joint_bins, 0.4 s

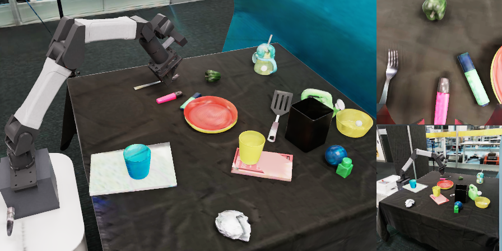R joints 22 134 122 -46 3 7, 507 197 82, 50 13 -86, 25 -97 -1, 44. Camera 175 -959 805, 27 74 -61, 94 -34 0

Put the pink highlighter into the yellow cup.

127 162 166 123 134 136 152
